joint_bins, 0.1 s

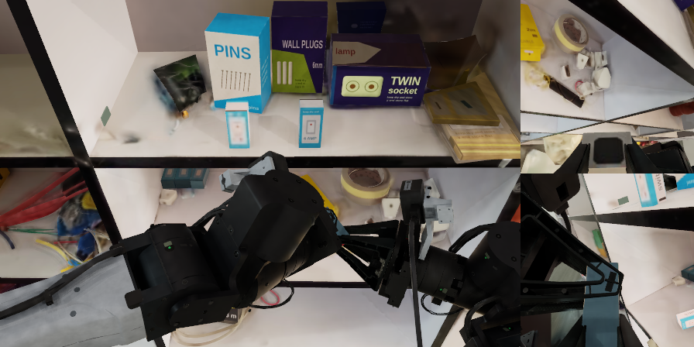R joints 17 63 26 42 -54 23, 255 -64 274, 34 94 6, 90 -30 -32, 18. L joints -59 78 71 -24 -23 -67, 268 -39 293, 74 -48 -47, 0 -70 71, 20. Camera -80 1 728, 70 7 -71, 7 -100 -3

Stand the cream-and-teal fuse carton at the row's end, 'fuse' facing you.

128 128 128 128 128 128 92 128 128 128 128 128 128 0
